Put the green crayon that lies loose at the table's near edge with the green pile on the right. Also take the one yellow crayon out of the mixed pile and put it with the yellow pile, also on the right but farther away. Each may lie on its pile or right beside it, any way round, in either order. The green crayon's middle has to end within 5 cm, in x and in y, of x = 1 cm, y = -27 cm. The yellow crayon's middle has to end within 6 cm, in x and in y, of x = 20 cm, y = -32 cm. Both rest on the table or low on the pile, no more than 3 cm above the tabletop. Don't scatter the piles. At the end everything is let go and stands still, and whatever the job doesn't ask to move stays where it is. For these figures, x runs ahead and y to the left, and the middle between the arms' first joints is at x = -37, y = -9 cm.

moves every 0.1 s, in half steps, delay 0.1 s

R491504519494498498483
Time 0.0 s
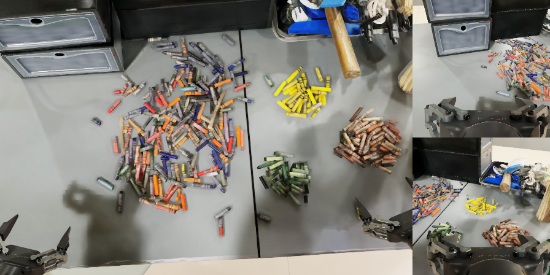C573 R581760305470555578593497538103e597719158 L423765289518558580598499479104e444730147

R482510537488498495483
R459512573481494491471
R445520599473494486480e770376726
R437534602465488480470e758312816
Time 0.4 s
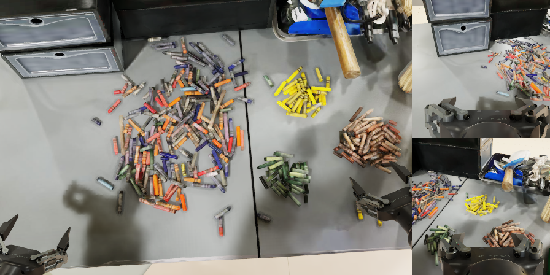C573 R577762315471563572592499538078e614717175 L423765289518558580598499479104e444730147

R439546604459490477479e676282870
R444548613458492473470e581358850
R480548621456498463480e508366831
R507540601464502466488e491380760
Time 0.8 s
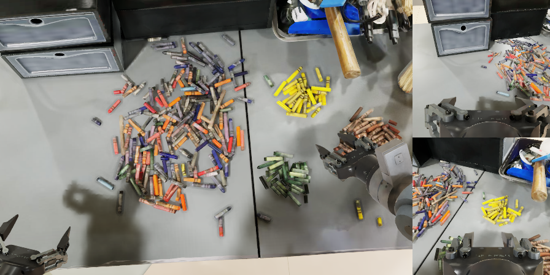C573 R558767329466574557588504547044e643699220 L423765289518558580598499479104e444730147

R510544625457502455480e458338806
R510550651449502447482e407278851
R506560675444498438487e346240883
R513564699441496428500e273186902
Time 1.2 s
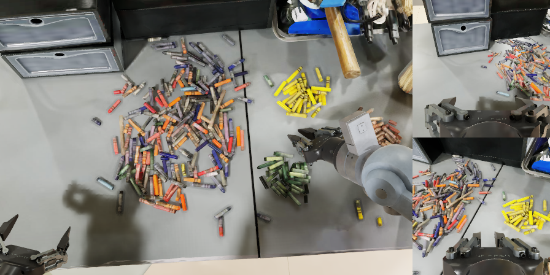C573 R541773334459580544585516550022e639699245 L423765289518558580598499479104e444730147

R537564725443494416500e195146895
R571556755450494406500e105118865
R622534781468498404500e084136795
R664510814486506403500e072178722
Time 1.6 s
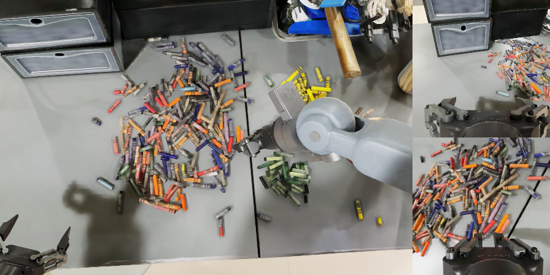C573 R513791330455589508576533556020e621690282 L423765289518558580598499479104e444730147

R700478840508512408500e132238644
R500500500500500500500
R500500500500500500500
R494504498494504502500
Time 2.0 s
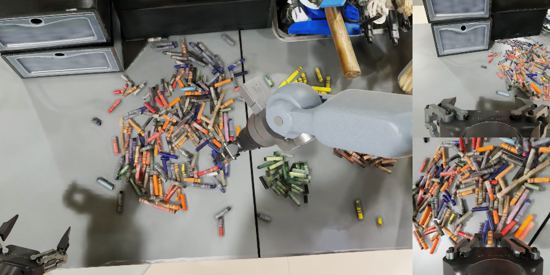C573 R507795326459591494574537556018e602672300 L423765289518558580598499479104e444730147

R500492500498504504500
R502492498
R500496500
hold
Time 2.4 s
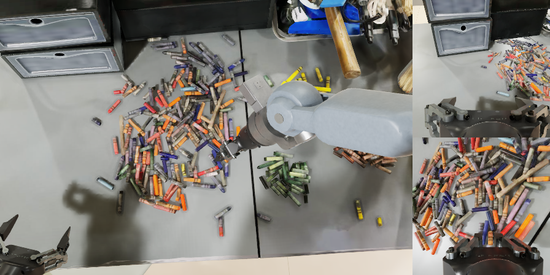C573 R507795326457590493574539555019e602672299 L423765289518558580598499479104e444730147

R500500500
R498502502
hold
hold
Re519532489
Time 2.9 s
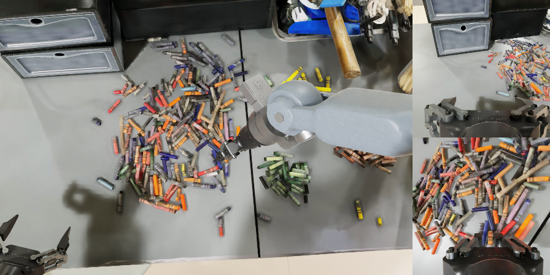C573 R507795326457590493574539555019e602673299 L423765289518558580598499479104e444730147

Re519532489
hold
hold
hold
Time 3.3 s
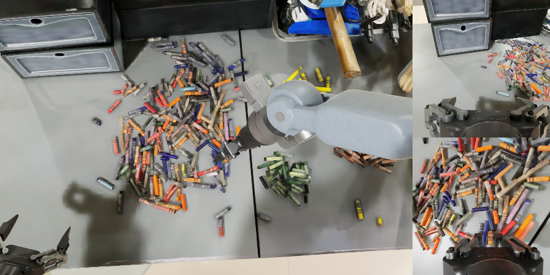C573 R507795326458590493574539555019e605675298 L423765289518558580598499479104e444730147

R506484502
R512468503
R502452500504510494500
R484454495509518487500e477434511
R465458482511518483500e455432521
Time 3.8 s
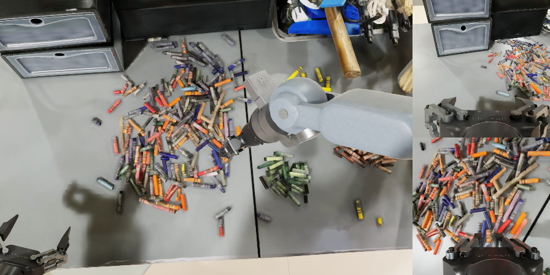C573 R509791328460591496577536552019e606673297 L423765289518558580598499479104e444730147

R465468482513520481500
R452484473511522481495
R442490472511522479495
R457494479507512488500
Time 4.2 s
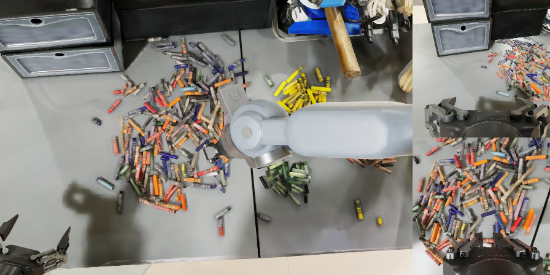C573 R500784324475596512591519537017e594664303 L423765289518558580598499479104e444730147

R467502484507510490495e467538516
R471510490509516487500e463558518
R455510477505514490500
R475506488502510494500
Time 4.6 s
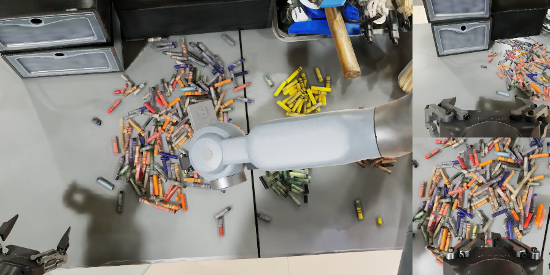C573 R493785321486597519595508529012e584670307 L423765289518558580598499479104e444730147

R482506495504508496500e486548505
R486510497504508494500e490564503
R481514489502508496500
R482508495502506496500
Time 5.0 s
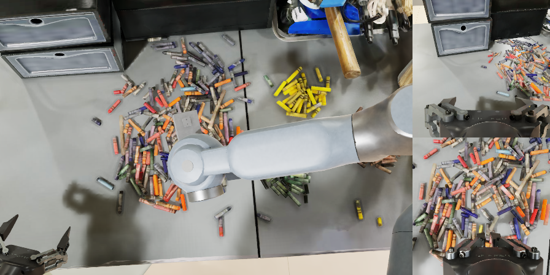C573 R490787320492597523597503523011e579678309 L423765289518558580598499479104e444730147

R486506495502504496500e486538501
R492504499e500542496
R492508493
R494506500
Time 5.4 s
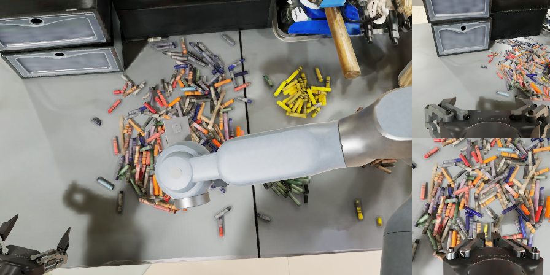C573 R488788319494597524598501521011e576684309 L423765289518558580598499479104e444730147

R492508497
R492504497e496518498
Re500516498
hold
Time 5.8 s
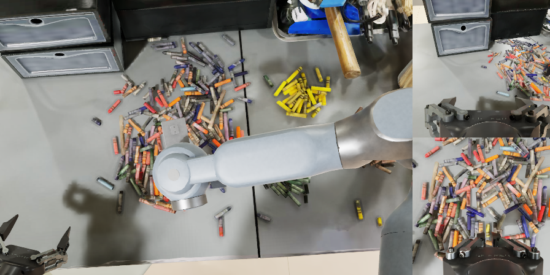C573 R486789318494597524598501521011e575686309 L423765289518558580598499479104e444730147

hold
hold
R502504506500502500500
R501508508500504500500
R499510508
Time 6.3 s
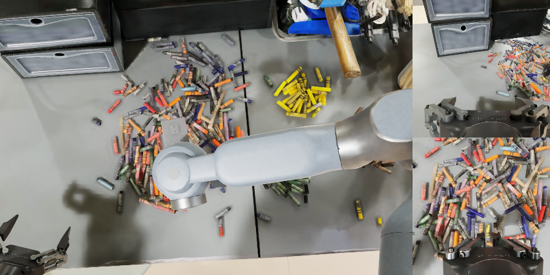C573 R487789319495597524598501520011e575687308 L423765289518558580598499479104e444730147

R497510508500504500500
R498512506e498520496
R500510504500504500500e502522496
R500510500
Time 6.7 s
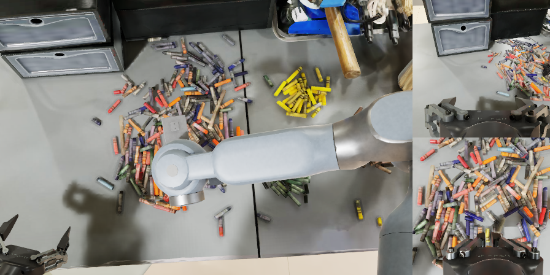C573 R486791321495597525598500517011e575689308 L423765289518558580598499479104e444730147

R500510502
R500514500
R500514498
R500512498
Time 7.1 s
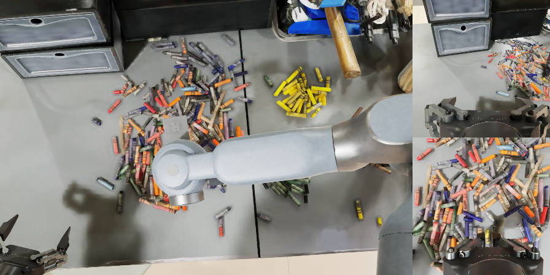C573 R487793321495597525599501516011e575691308 L423765289518558580598499479104e444730147

R498510498
R498512498
R498512498
R498512498
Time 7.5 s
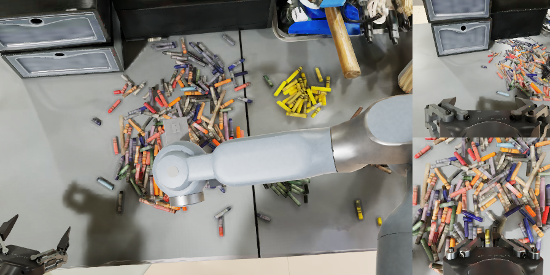C573 R487795321495597525599501516011e575693308 L423765289518558580598499479104e444730147

R498512498
R500512496e500516496
R500500500
R500500500
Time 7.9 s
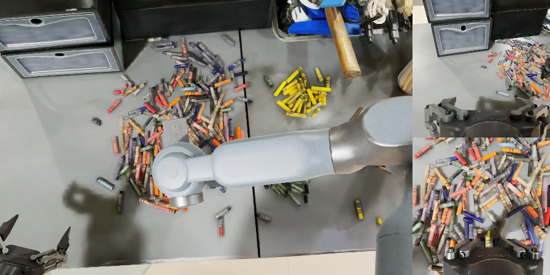C573 R486796321495597525599501516011e574694307 L423765289518558580598499479104e444730147

hold
hold
hold
hold
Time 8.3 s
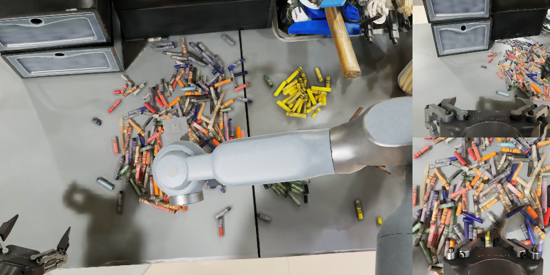C573 R486796322495597525599501516011e574694307 L423765289518558580598499479104e444730147

R500500498502500500489
R500500498502500500489
R500502498500500500494
R500502500500500500494
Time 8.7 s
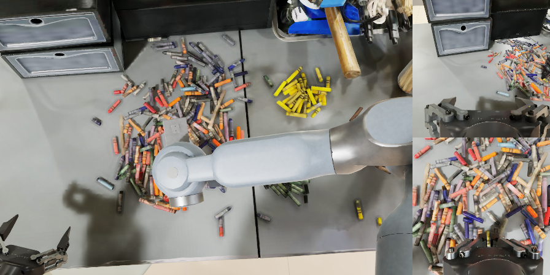C573 R486796322495597525599501516006e575694307 L423765289518558580598499479104e444730147

R500500500500500500494
R500488500
R500474500
R502450504
R505434508
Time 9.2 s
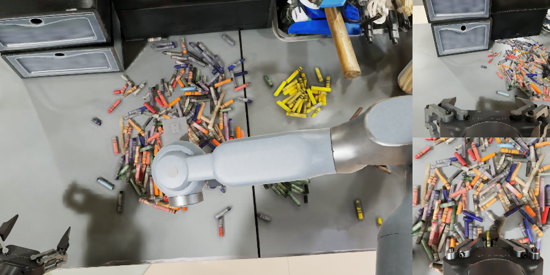C573 R487795321496597525599500516006e575693307 L423765289518558580598499479104e444730147

R503456508
R500484504
hold
hold
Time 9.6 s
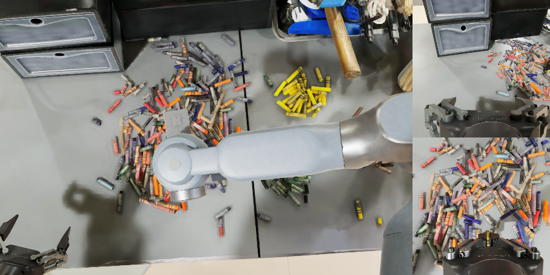C573 R487786322495597525599501516006e578689308 L423765289518558580598499479104e444730147

hold
R517490511500498500494
R533482522502496500494
R565474548504494500494
R588474560504492502494
R606482571504494500494
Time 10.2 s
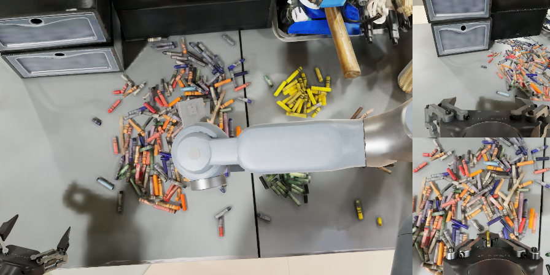C573 R497783328494596526598501520006e587685305 L423765289518558580598499479104e444730147

R602490567504492500494
R602496569504492500494e587498454
R606498569504494500494e582502449
R602502569504496502494
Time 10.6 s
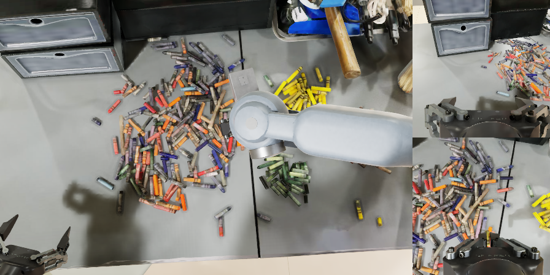C573 R518781342492596528596500527006e605682297 L423765289518558580598499479104e444730147

R604502571504494502494
R604512569504494500494
R600522567504496500494
R575534549
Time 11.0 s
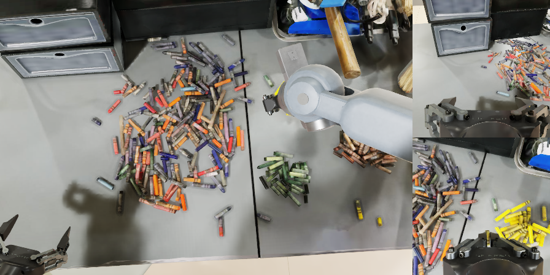C573 R538783356489595530594501533006e617681289 L423765289518558580598499479104e444730147

R562540536500500498494e502484500
R537530520e491474509
R525516520
R507504513
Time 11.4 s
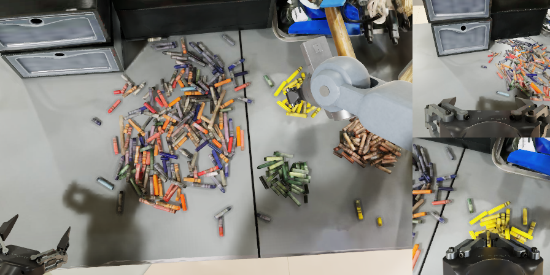C573 R549790362489595530594501534006e618679287 L423765289518558580598499479104e444730147

R502502504e496492504
Re496490504
R498498504
R498498504
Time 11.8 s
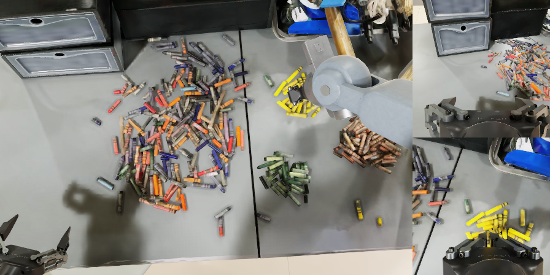C573 R550790362489595530594500534006e618678288 L423765289518558580598499479104e444730147

R498498502
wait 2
R498504502
R498510500
R502510500
R504510498e485472513
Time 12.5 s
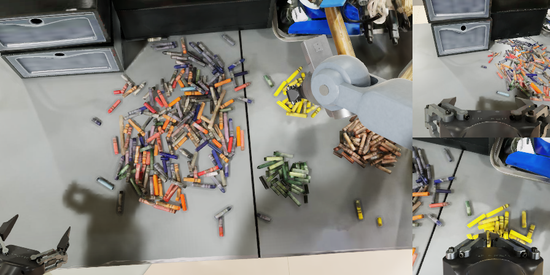C573 R549791363489595531594501534006e617677289 L423765289518558580598499479104e444730147

R502512500e481466517
R506510502
R506512500
R502508500
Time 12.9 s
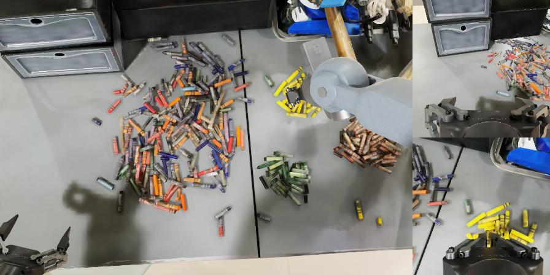C573 R549793363489595531594500534006e615673291 L423765289518558580598499479104e444730147

R502512498e485482511
R500500500
R500500500500500500494
hold
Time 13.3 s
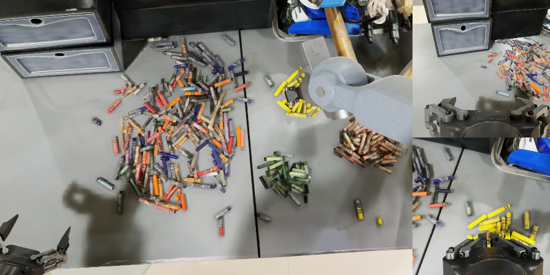C573 R548793364488594531594501534006e613671292 L423765289518558580598499479104e444730147

hold
hold
hold
R502502498500500500514
R502500498500500500506
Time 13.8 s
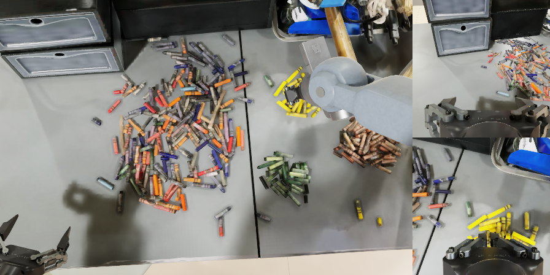C573 R548793364488594531594501533006e613671292 L423765289518558580598499479104e444730147

R502500500
R500500500
hold
hold
